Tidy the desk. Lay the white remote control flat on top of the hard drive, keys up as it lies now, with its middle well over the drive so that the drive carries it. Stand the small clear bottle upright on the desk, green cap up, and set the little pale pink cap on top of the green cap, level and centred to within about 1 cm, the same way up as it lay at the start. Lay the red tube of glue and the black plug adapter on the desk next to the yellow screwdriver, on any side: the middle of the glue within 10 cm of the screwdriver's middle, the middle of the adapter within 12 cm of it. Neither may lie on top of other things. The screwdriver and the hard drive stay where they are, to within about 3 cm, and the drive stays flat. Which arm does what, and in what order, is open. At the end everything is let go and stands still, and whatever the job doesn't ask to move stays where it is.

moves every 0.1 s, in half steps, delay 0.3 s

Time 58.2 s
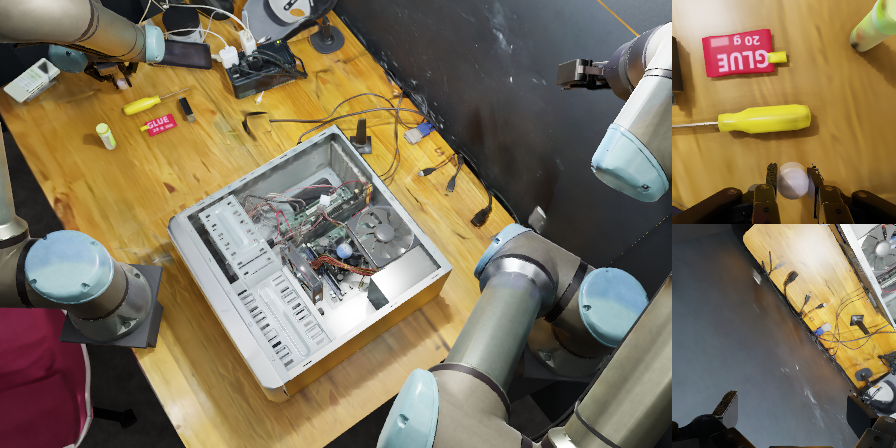C567 R596678380503587549400499508088 L368818482500600500406500466027

L500496502
hold
hold
hold
hold
L498492486
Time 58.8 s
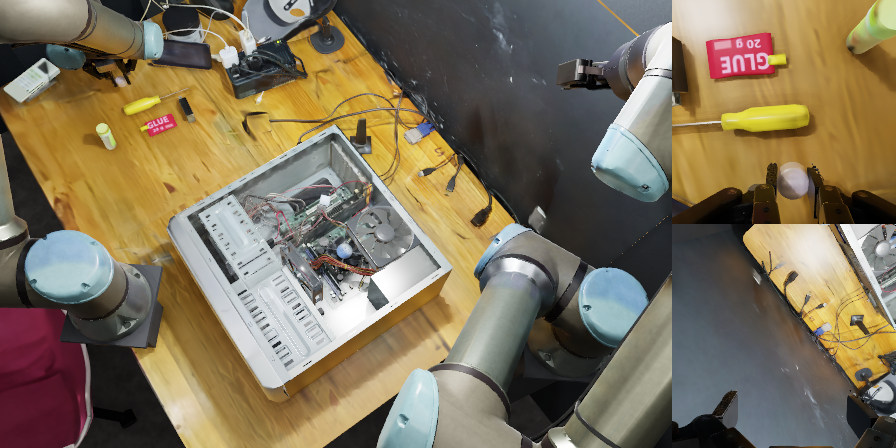C567 R596678380503587549400499508088 L368816481500600500406500466027

L490468446
L482440392
L474422349
L476424333
L481440345
L488462391
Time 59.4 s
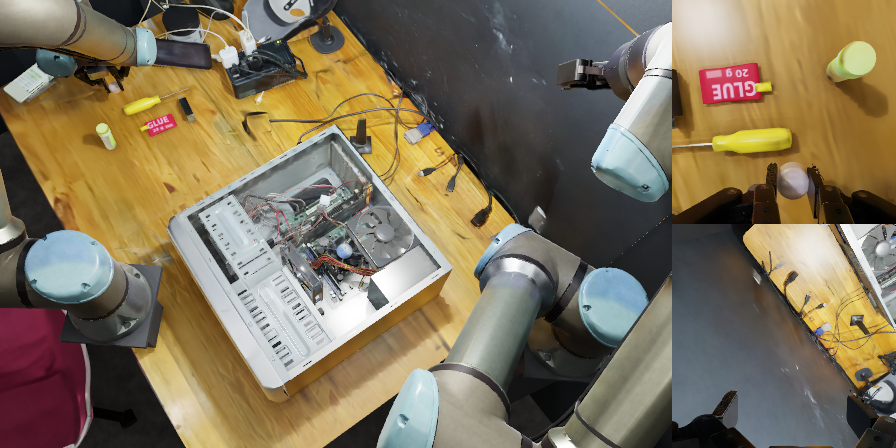C567 R596678380503587549400499508088 L366809469500600500406500466027

L494484448
L498496488
hold
hold
hold
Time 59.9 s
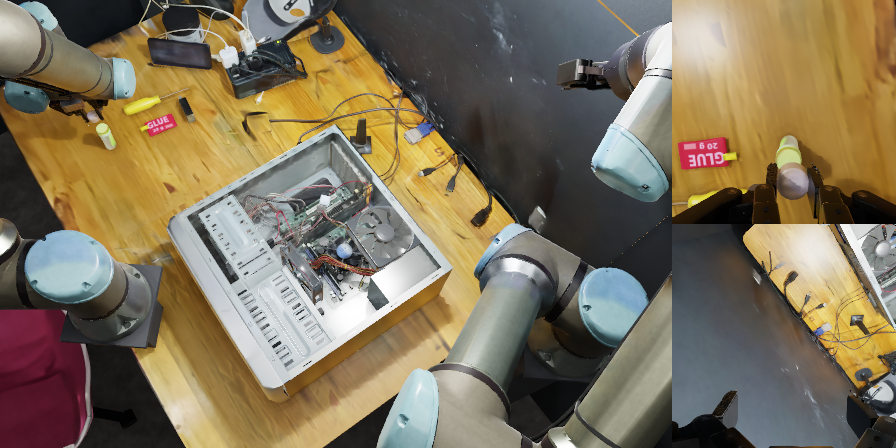C567 R596678380503587549400499508088 L363799444500600500406500466027

L500510502
L500518502
L500526502
L502526502
L502528500
L502526500
L502526500
L502526500
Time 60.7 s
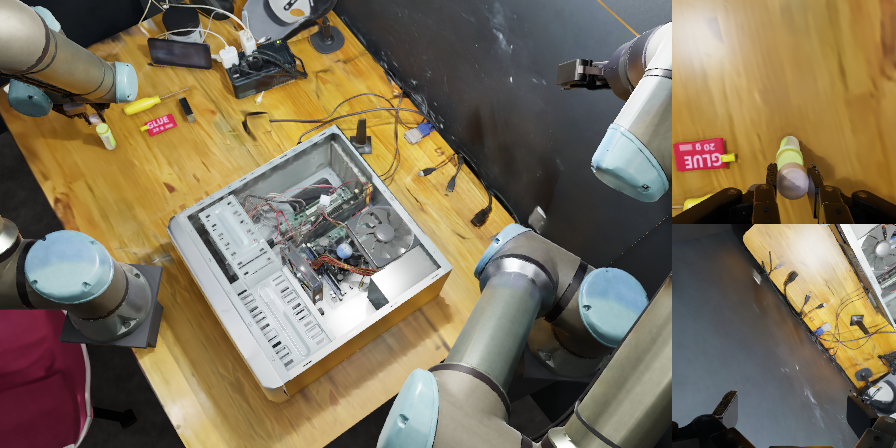C567 R596678380503587549400499508088 L363803445500600501406501466027

L502522500
L500518500
L500512500
L500512500
L500506500498500500526
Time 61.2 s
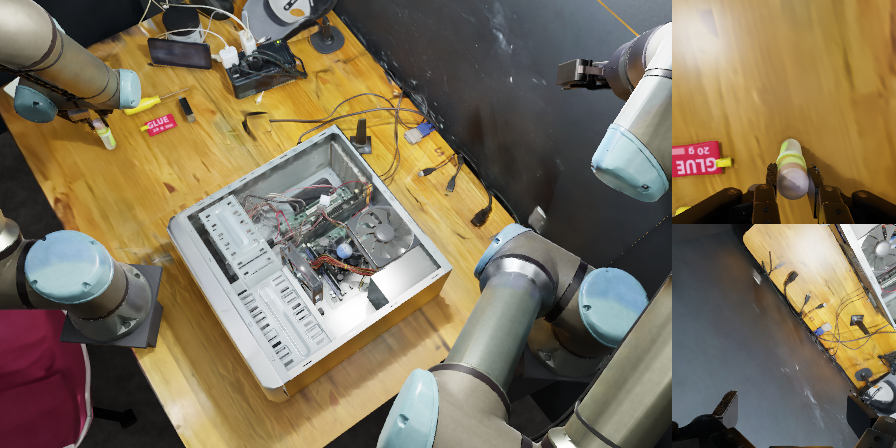C567 R596678380503587549400499508088 L363808445500600501406501466027

L500504500498500500526
L500502498498500500526
L502502498500500500518
L502490498500500500506
L500478500
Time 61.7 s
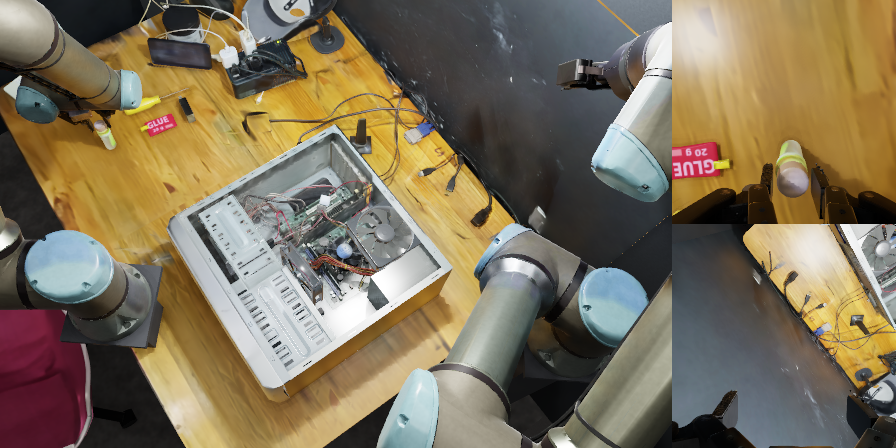C567 R596678380503587549400499508088 L363809445500600500406500466040

L500466500500500500535
L500466502500500500535
L500466502500500500534
L500466500500500500523
L500464500500500500511
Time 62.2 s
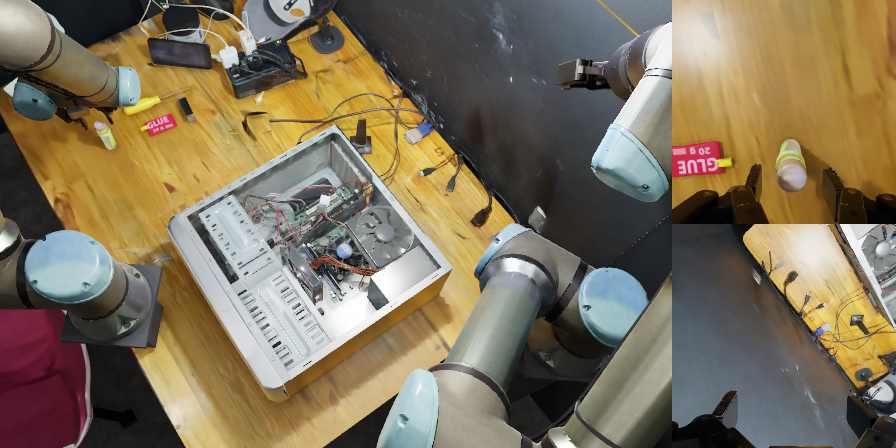C567 R596678380503587549400499508088 L363806444500600500406500466058

L500464500
L500478500
L500488502
hold
hold
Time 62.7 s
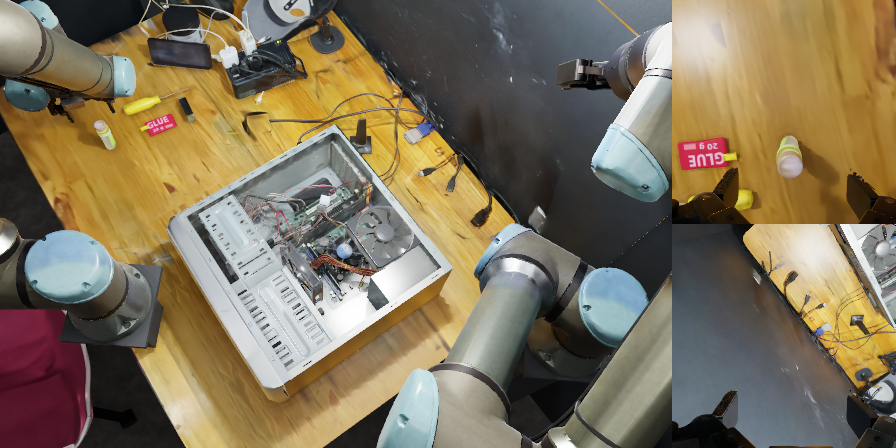C567 R596678380503587549400499508088 L363799444500600499406500466087

L499472504
L501410506
L499352504
L500358498
L500422498
L500478498
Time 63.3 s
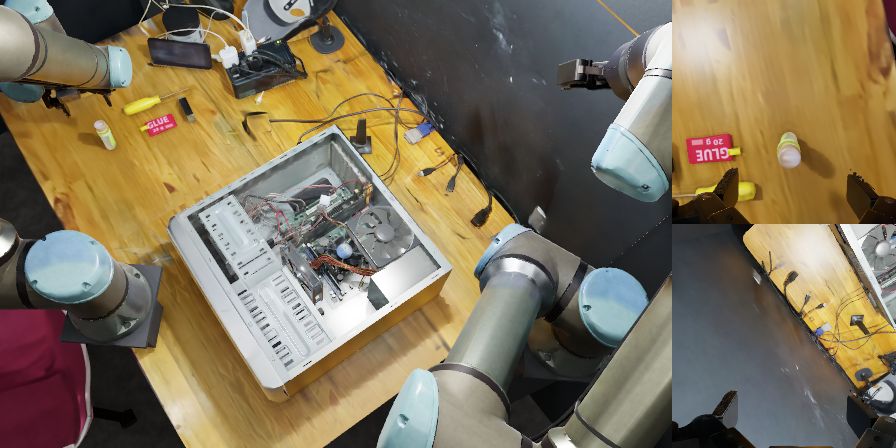C567 R596678380503587549400499508088 L363789445500600499406500466087

hold
hold
hold
hold
hold
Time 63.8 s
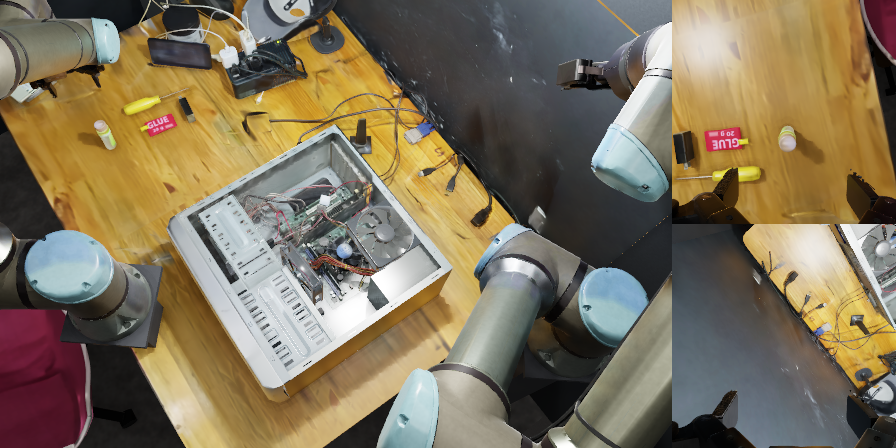C567 R596678380503587549400499508088 L363775445500600500406500466087

hold
hold
hold
hold
hold
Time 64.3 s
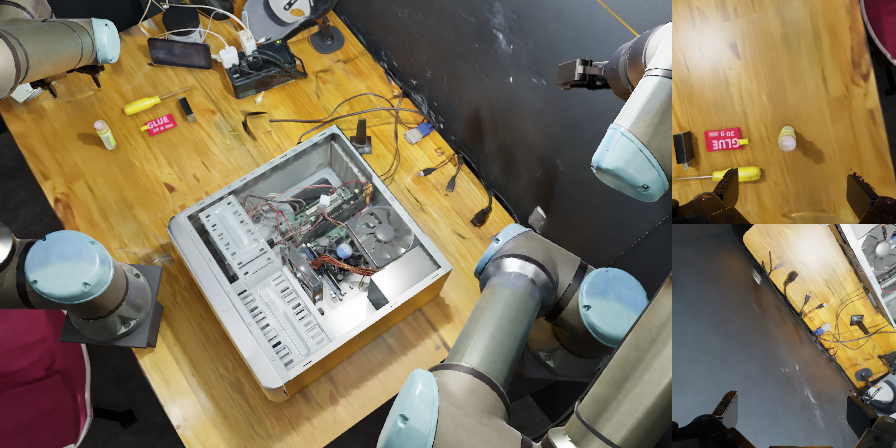C567 R596678380503587549400499508088 L363775445500600500406500466087

hold
hold
hold
hold
hold
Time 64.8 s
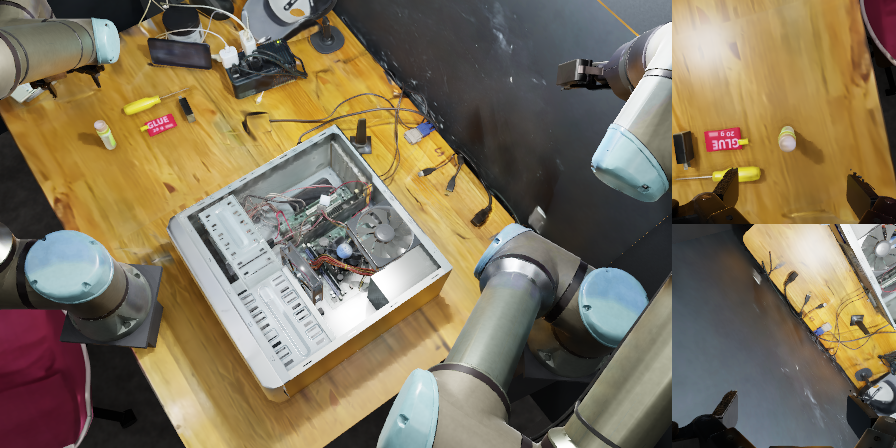C567 R596678380503587549400499508088 L363775445500600500406500466087

done
